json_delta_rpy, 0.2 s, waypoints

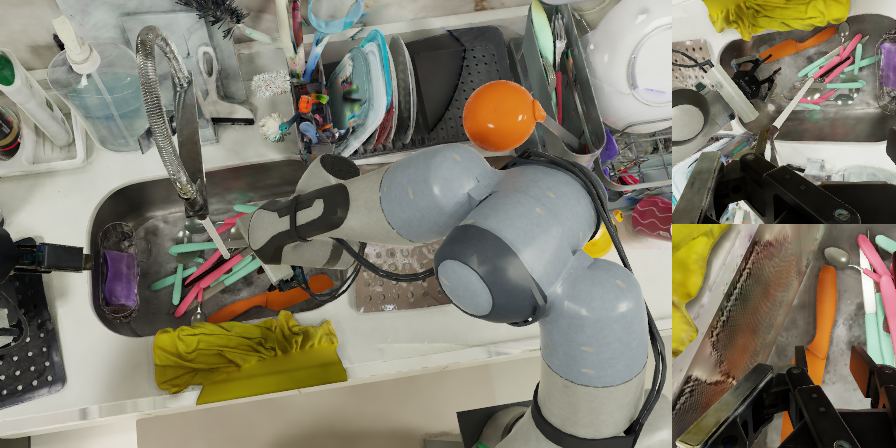R 377 100 -42, -26 45 -85, 91 41 -6, 39. L 342 341 346, 11 -40 -91, 20 91 -37, 88. Camera 68 14 1203, 31 -5 -95, -15 -99 0

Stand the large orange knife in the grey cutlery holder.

{"right": {"position": {"x": -1.7, "y": 47.4, "z": -58.3}, "rotation": {"roll": -2.6, "pitch": 3.8, "yaw": -4.2}}, "left": {"position": {"x": -4.0, "y": 8.4, "z": 2.9}, "rotation": {"roll": 1.6, "pitch": 1.2, "yaw": 0.1}}}
